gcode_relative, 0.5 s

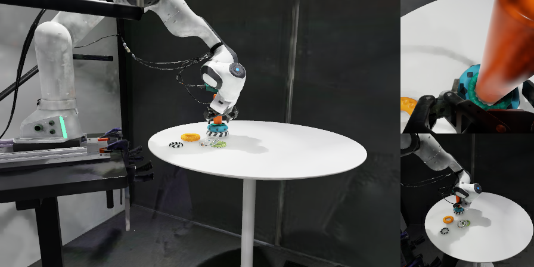R 651 119 65, 6 70 -71, 100 -9 0, 87. Camera 119 -1203 345, 31 92 -23, 95 -32 0

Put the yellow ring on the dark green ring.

G91 G1 X-38.2 Y-53.4 Z3.8 A2.5 B-0.2 C1.1 S87.8
